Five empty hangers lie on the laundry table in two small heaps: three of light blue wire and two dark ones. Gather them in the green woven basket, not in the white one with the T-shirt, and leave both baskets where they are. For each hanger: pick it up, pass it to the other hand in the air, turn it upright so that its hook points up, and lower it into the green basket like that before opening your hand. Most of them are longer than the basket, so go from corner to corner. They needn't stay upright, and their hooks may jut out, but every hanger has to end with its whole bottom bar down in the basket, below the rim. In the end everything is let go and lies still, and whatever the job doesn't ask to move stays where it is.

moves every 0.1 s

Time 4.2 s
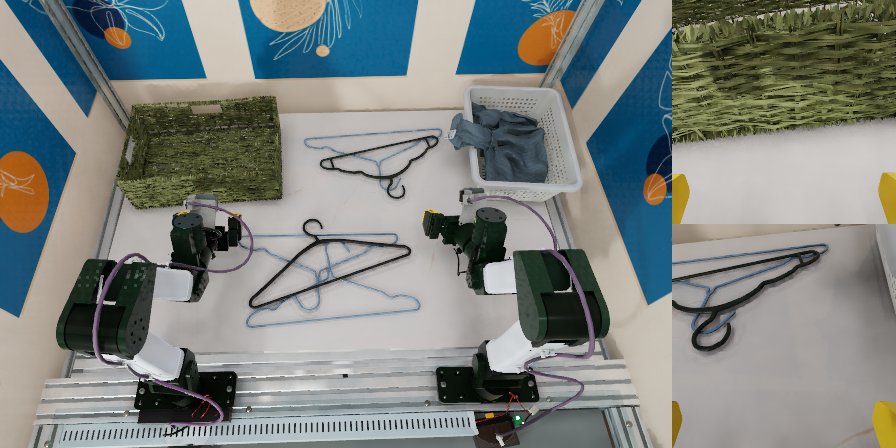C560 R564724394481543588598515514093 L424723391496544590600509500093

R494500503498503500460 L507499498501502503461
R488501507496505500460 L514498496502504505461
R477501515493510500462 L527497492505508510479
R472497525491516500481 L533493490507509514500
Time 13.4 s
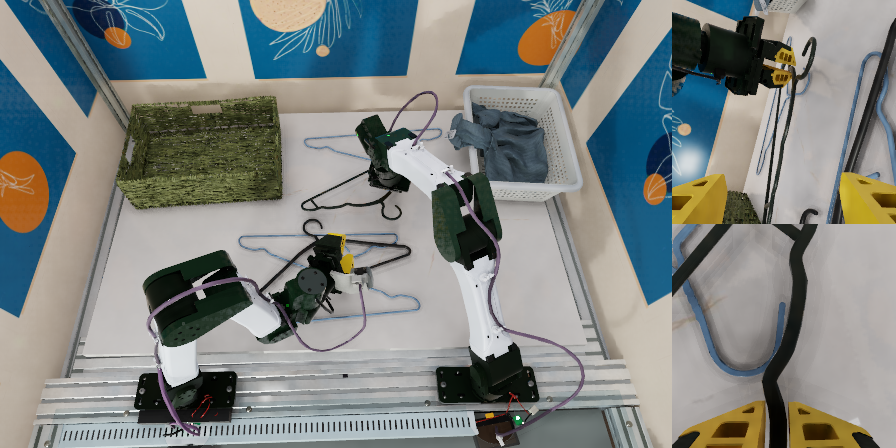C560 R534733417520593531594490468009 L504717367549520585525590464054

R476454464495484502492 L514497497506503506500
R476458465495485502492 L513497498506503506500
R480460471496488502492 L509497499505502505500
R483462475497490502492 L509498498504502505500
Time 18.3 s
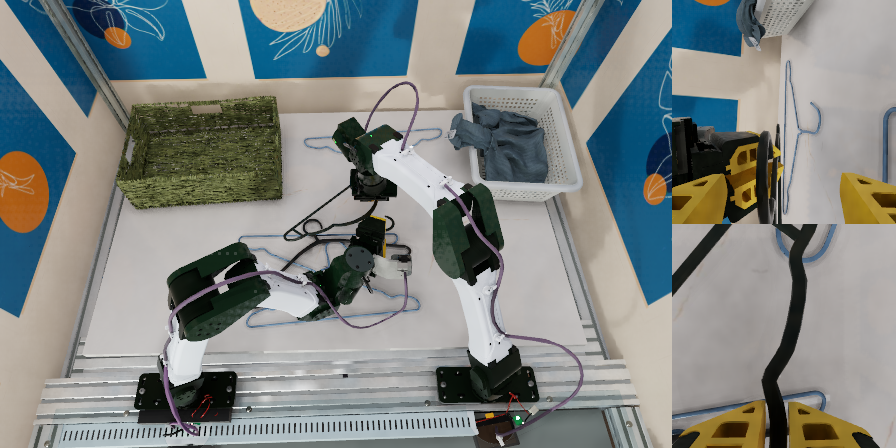C560 R522720400514597522599488491009 L523713375549524584506595469054

L502497513
L501496511500499497478
L499495508500499497478
L497498506500499498474
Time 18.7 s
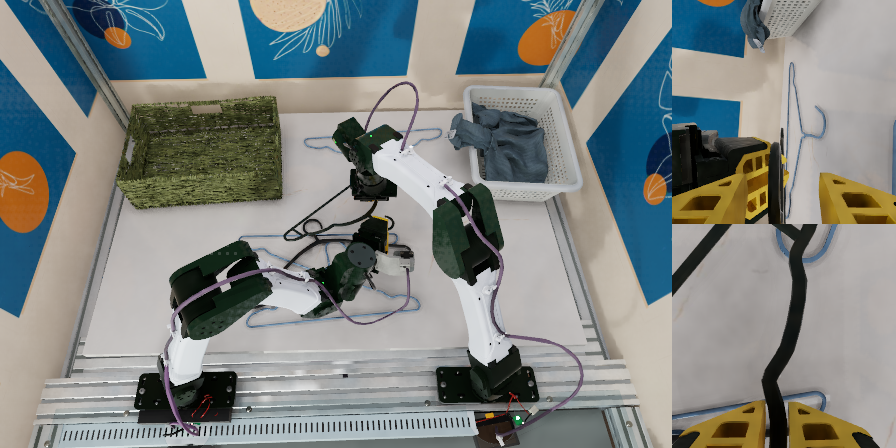C560 R522720400514597522599488491009 L524712376549523584507595470029

L497498506500499498485
L497498506500499498492
L497499506
L497498506
L497499506
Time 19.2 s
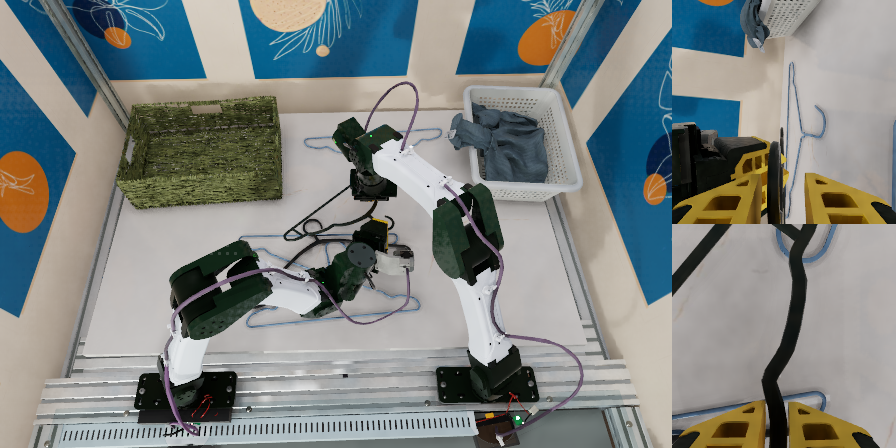C560 R522720400514597522599488491009 L524712376548523584507595470018

L497498505500499498482
L498498503500500498482
L500498501499500498495
hold
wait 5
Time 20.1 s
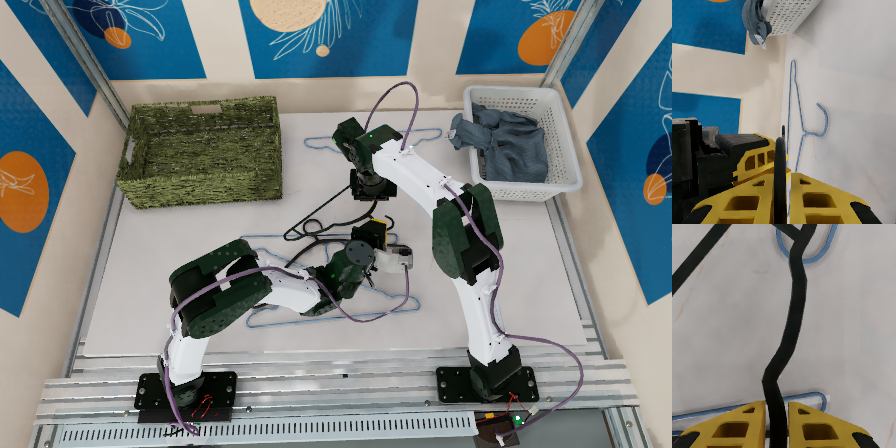C560 R521721401514597522599488491009 L524712377548523585509595470004

hold
R501500499500500500534
R501500499500500500535
R501500499500500500524
hold
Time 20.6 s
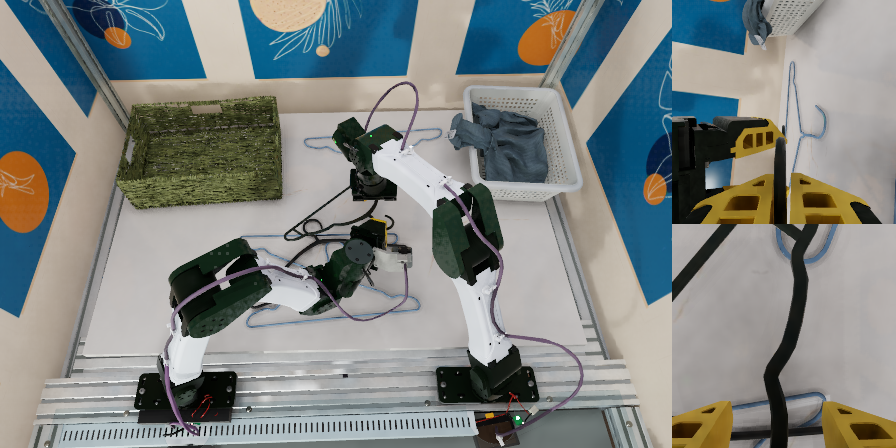C560 R522721401514597522599488491042 L524712378549523584511594468004

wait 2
R499492500
R497483501 L500498499
R495471506 L497501497500499500496
R496465508500502500500 L493503496499499499496
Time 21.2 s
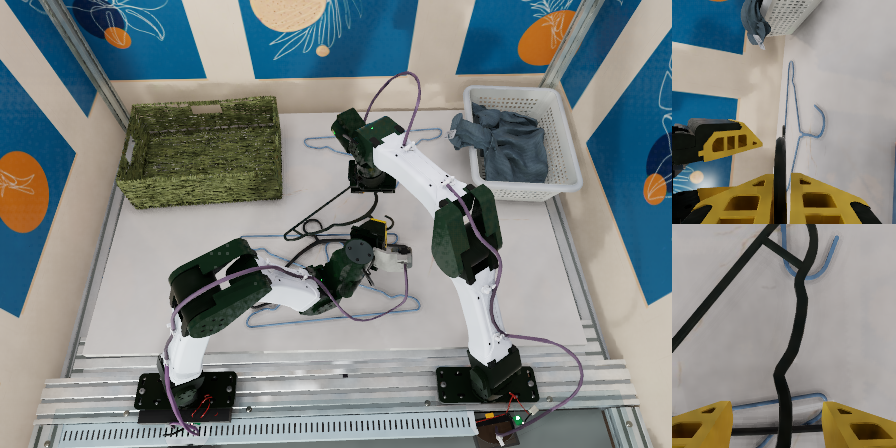C560 R519713404511596526599491491042 L523712378549523584510594468004

R508481508498508500500 L481495501497497496496
R520499507495513500500 L469487506495496493496
R526512506494515500500 L464481508494496492496
R527518512495516502490 L462473511493496489496
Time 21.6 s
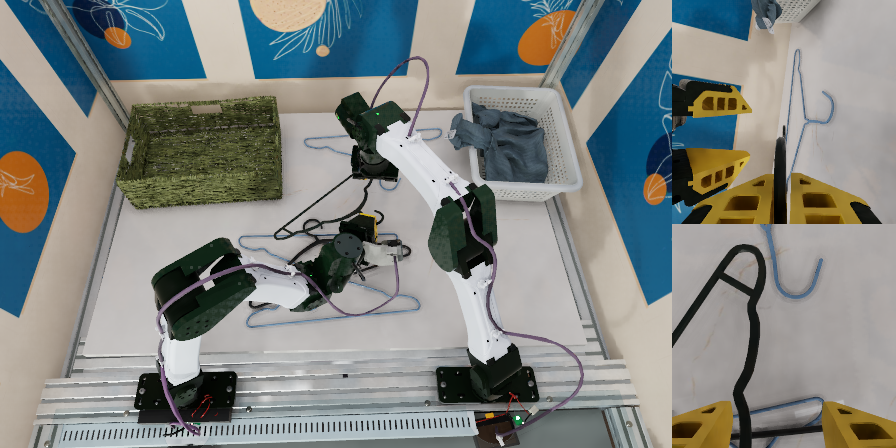C560 R521709407512596526598493483042 L518709379547524585515593466004

R522518514497516504490 L465473509491498489496
R516519516499516505495 L466477506489499490496
R509516513500513505500 L474488502490500493496
R507519516500513505500 L476490501489501493496
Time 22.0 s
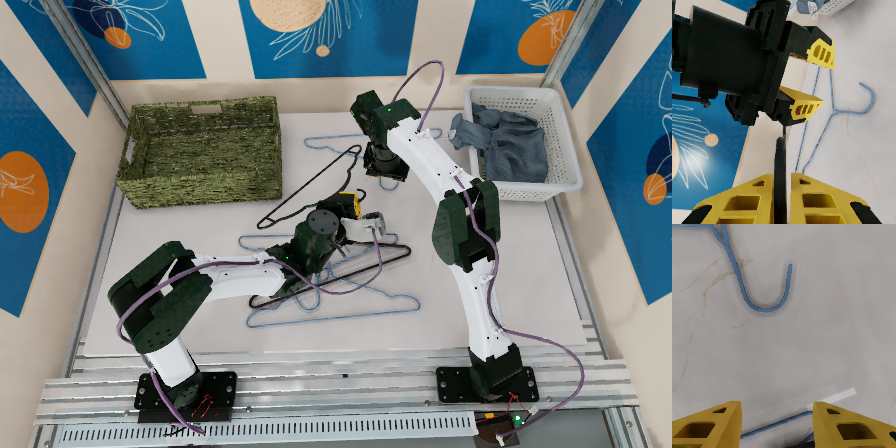C560 R529714411513597522595494468033 L507695385546522586529588463004

R507520520502514506500 L476490501488502492496
R508524524502516506500 L472483503487502491496
R507519521502513506500 L478483502490502491496
R506518521503513506500 L483478501490503490496
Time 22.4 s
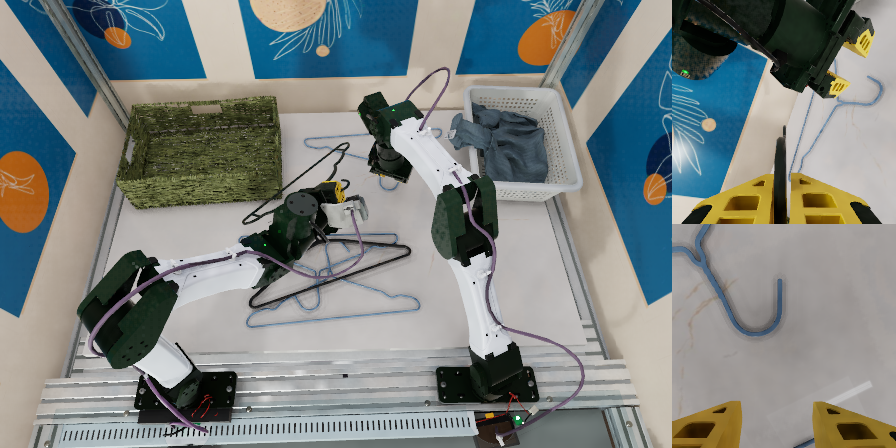C560 R532720415513597520590497456033 L499690387547526584535582455004

R505516522504513506500 L486474502489504489496
R506518524504514506500 L483466506489504487496
R505517521503512506500 L486468504492504488496
R505516518502511505500 L487468503491505488496
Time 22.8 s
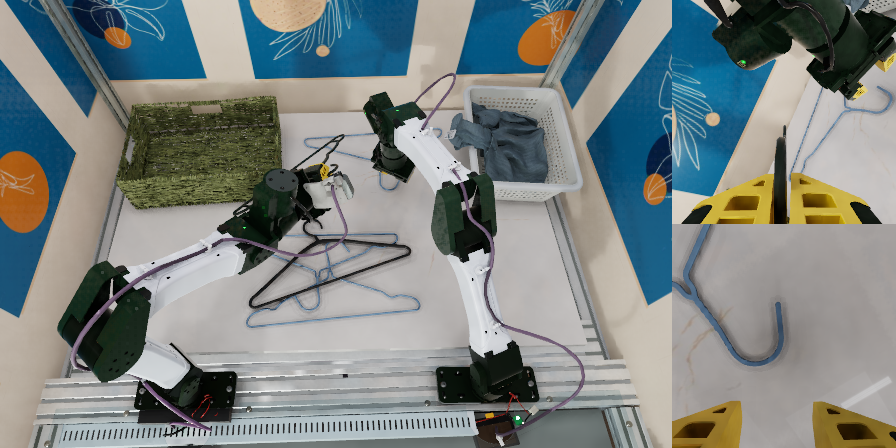C560 R534725420512597521585501447033 L493680391550527582543574449004

R504513516503510505500 L487471502489506488496
R503512517503510505500 L483466505487506487496
R503511515503508504500 L487470502490505488496
R503510513502507504500 L486471502490506488496
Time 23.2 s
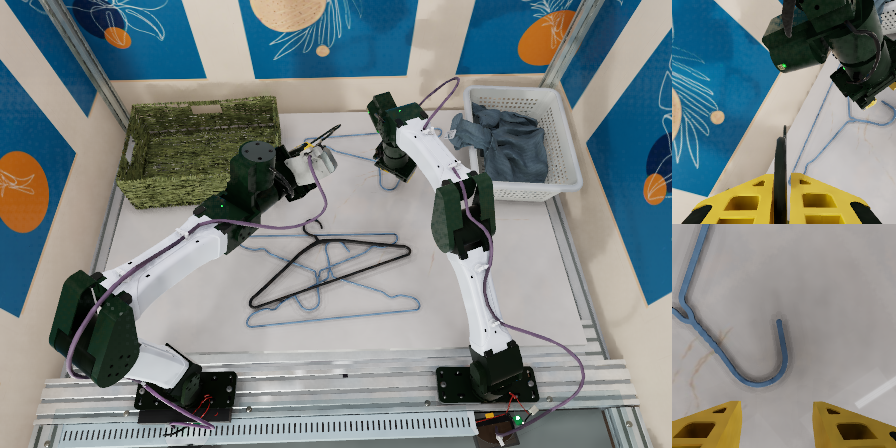C560 R536728423511597522580504441033 L487670395555528579549565442004

R502509511501505503500 L484476503489508487496
R501508510501505503500 L478473509487508486496
R501507509501504503500 L484477506490507488496
R501506506501503502500 L486482506490508489496
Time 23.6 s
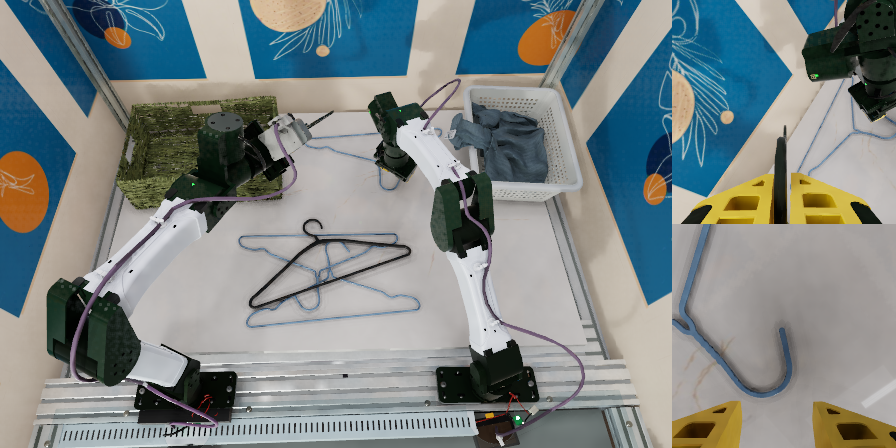C560 R536729424511597522579505439033 L479660400560527575555554437004

R501505506501503502500 L483492508488509490496
R501505505501503502500 L476494515486508489496
R501505505 L481499513488506491496
R502505504 L483504512488507492496
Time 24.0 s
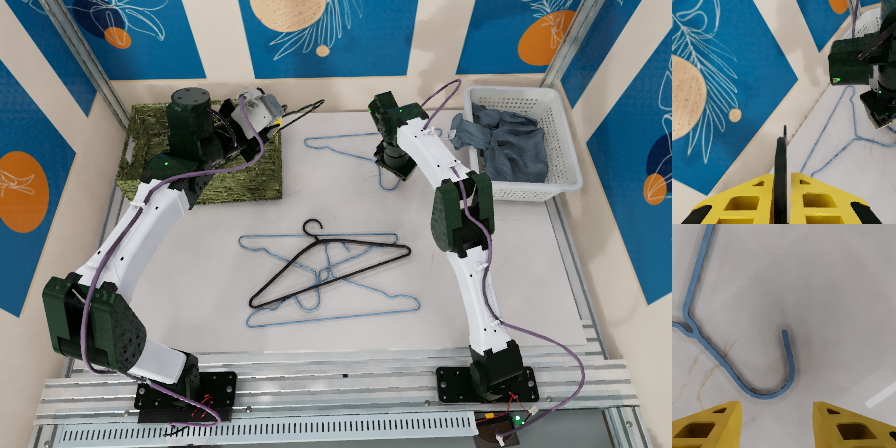C560 R536729425511597523578506438033 L470655405564526573558546433004

R502505503 L482507513488508492496
R501505503 L475505518488508491496
R500504501 L478506515490506493496
R499502500 L480509513491506493496
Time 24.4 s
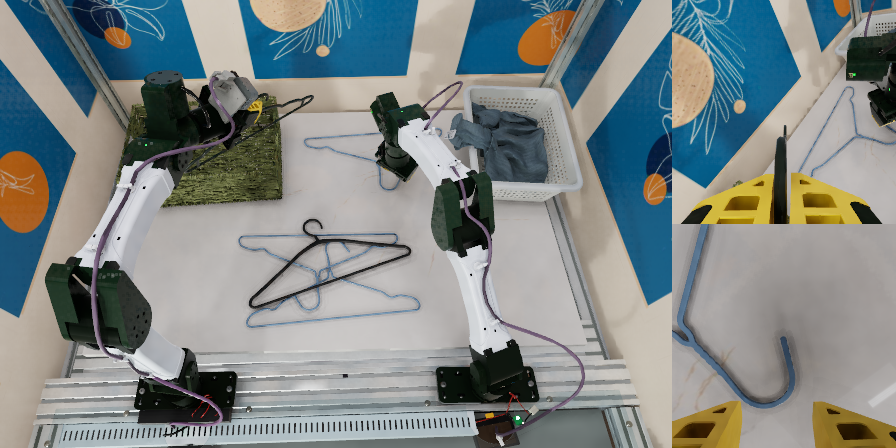C560 R536731426510597522577507436033 L460654412567527569559536428004

L479512513491507493496
R499497501 L474513518491507493496
R499497501 L476513515491505494496
R499497501 L478514514492505494496
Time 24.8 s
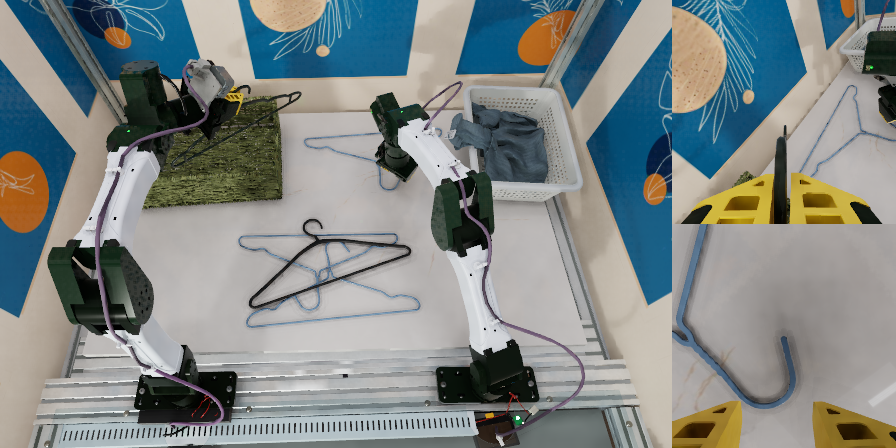C560 R536731426510597522577507436033 L450655418569527567560530426004

R499498500 L478514513492506494496
L472514518492506494496
L475515515493504495496
L476519513493504496496
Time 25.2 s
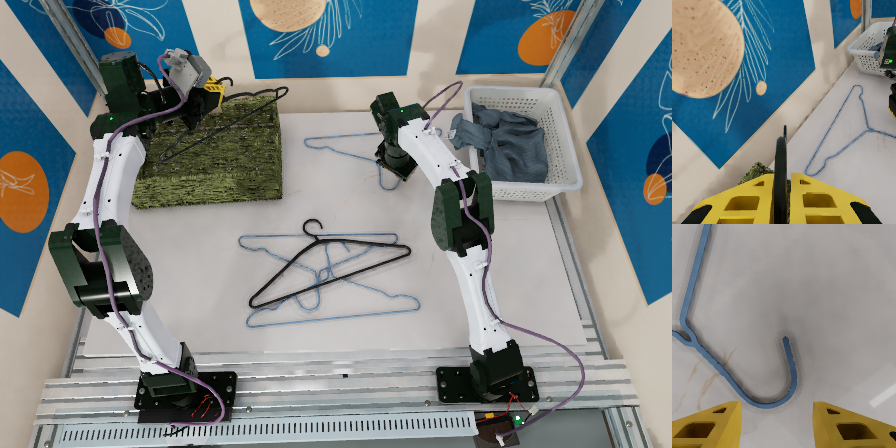C560 R536730426510597523577507436033 L441656425571526566561524425004

L477521513493505496496
L472521518494505496496
L475521514494504496496
L475524513493504496496
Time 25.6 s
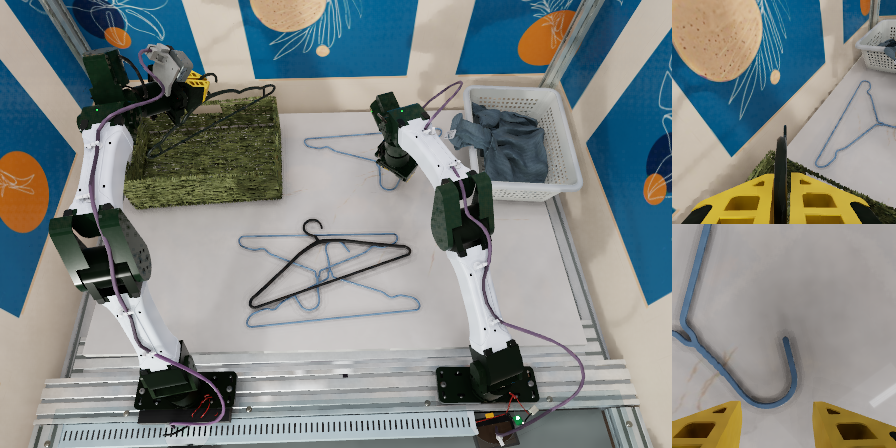C560 R536730426510597523577507436033 L431659431571526565562521424004

L477523512494505496496
L476521514495504496496
L477522511494504496496
L482522508494504496496
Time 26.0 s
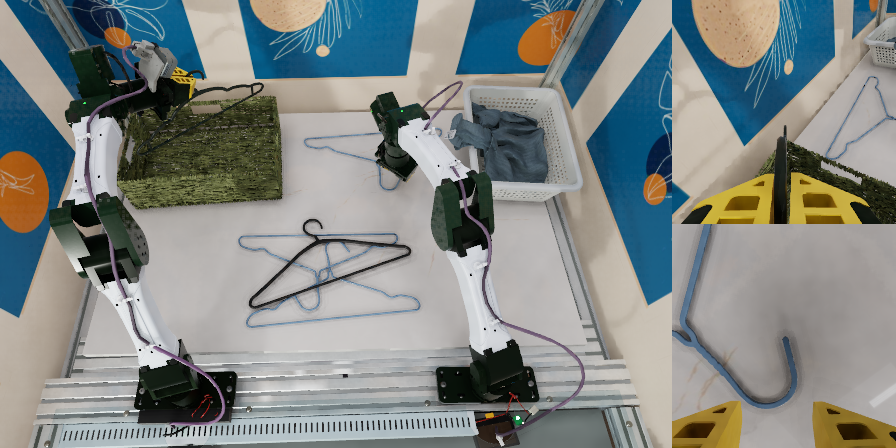C560 R536730426510597523577507436033 L423662436571526565562519424004

L487520506494504496496
L490519504494504496496
L491519504494504496496
L492519503495504496496
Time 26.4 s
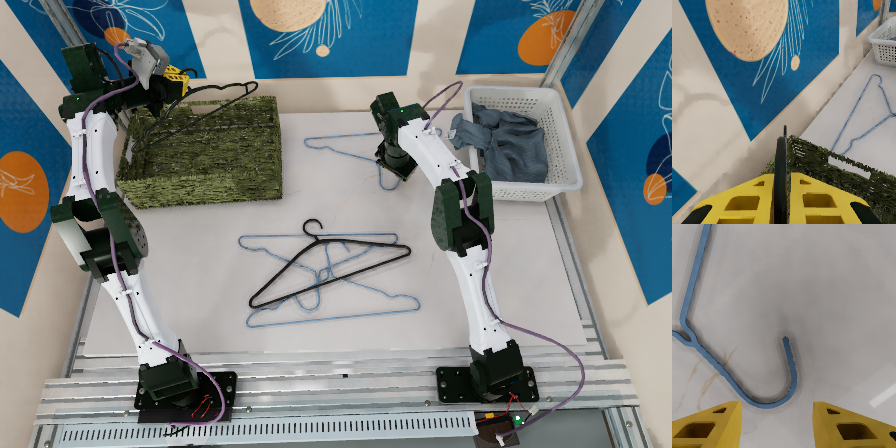C560 R536730426510597523577507436033 L419662439572526564562518423004

L493520502494504496496
L495519501495503496496
L495518502495503496496
L495518502495503496496
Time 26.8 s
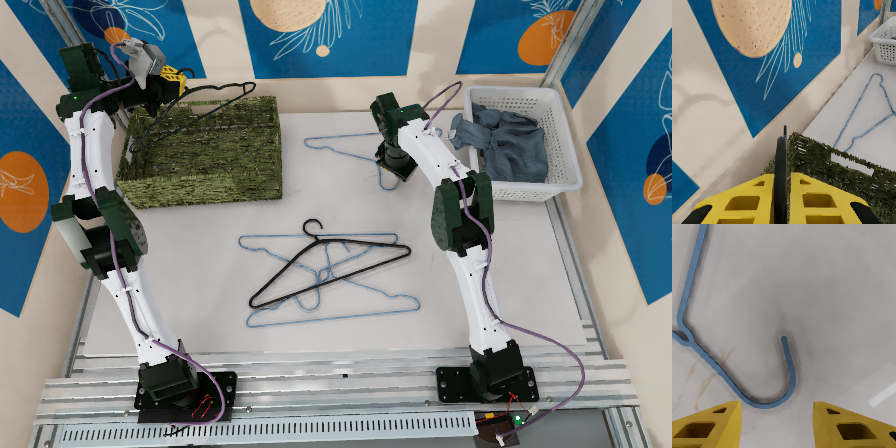C560 R536731426510597522577507436033 L417663440572526564562517423004

L494518502495503496496
L495518501495503496496
L497517499495503496496
L499516499495504497496
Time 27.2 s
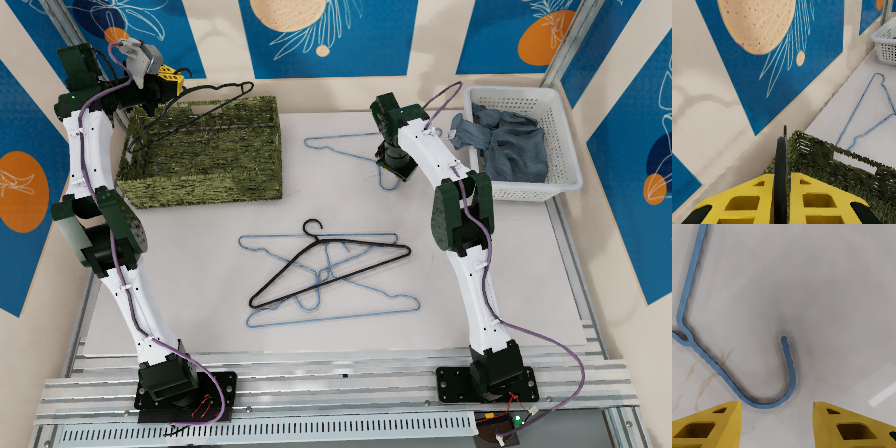C560 R536731426510597522577507436033 L416664440572526564562516423004

L500515499496504497496
L500516499496504497496
L500518498495503496496
L500517499495502497496
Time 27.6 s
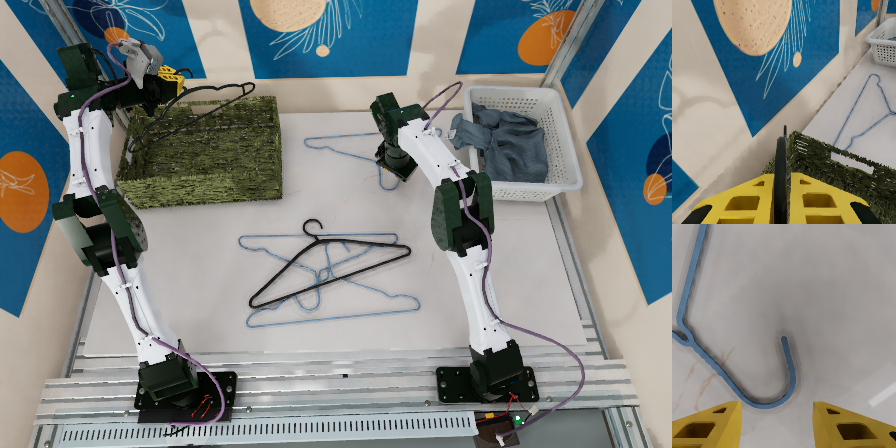C560 R536731426510597522577507436033 L416665440574526563561515422004

L499514499496502498496
L500511499497501498496
L500507499
L501502499
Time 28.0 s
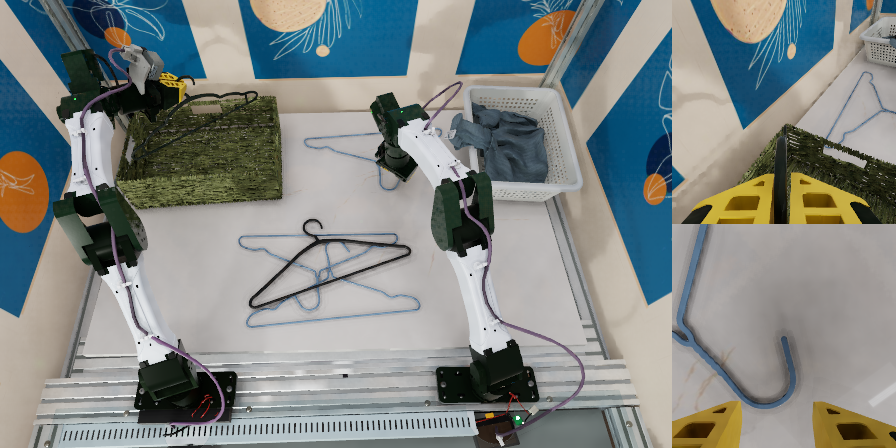C560 R536731426510597522577507436033 L416669440575527560560510421004

L501497500
L500493500
L500493501
L500493500
L500493500
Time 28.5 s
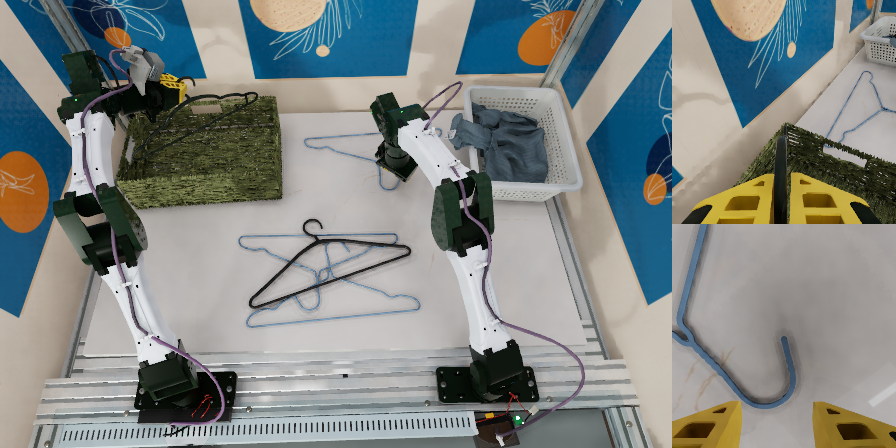C560 R536731426510597522577507436033 L416669440575527560560510421004

L501494500
L501494499
L501495499
L501495499
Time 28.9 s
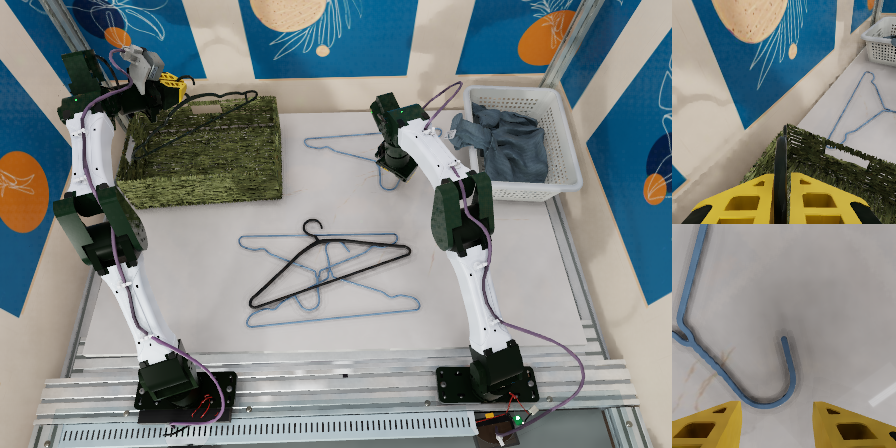C560 R536731426510597522577507436033 L416669440575526561560511421004

L501496499
L501496499
L501496499
L501496499
L501496499
R500507500498499499500 L499494493501501500496
R500516499497499499500 L497491487501502500496
R501524498495499498500 L498492486
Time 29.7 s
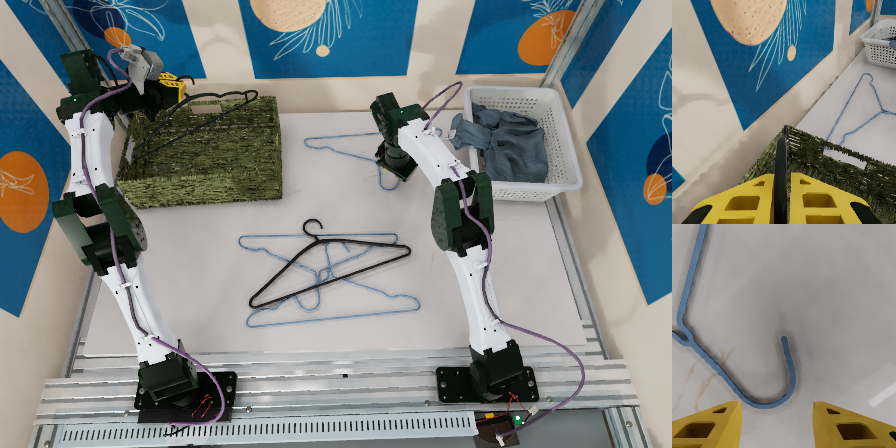C560 R536731426510597522577507436033 L416668439575526561560511421004

R501531497494499498500 L498496488
R502537495492499497500 L499504494502502502496
R502542494491499497500 L500510500505502503496
R502543493491499497500 L499519502504501503496
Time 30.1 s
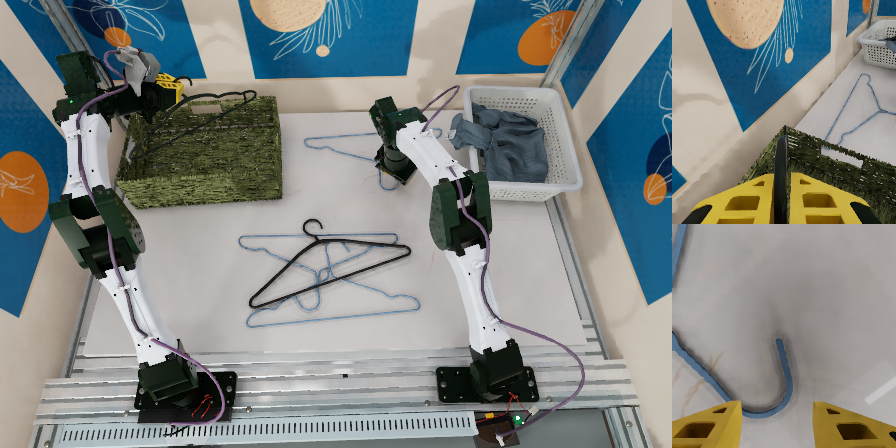C560 R536735425511598519577504436033 L415668438576525560559512420004

R502539494492499497500 L499525502504501502496
R501534494493499497500 L499526502505501503496
R502532494493499498500 L499525502506501503496
R502529495494499498500 L498528503505501503496
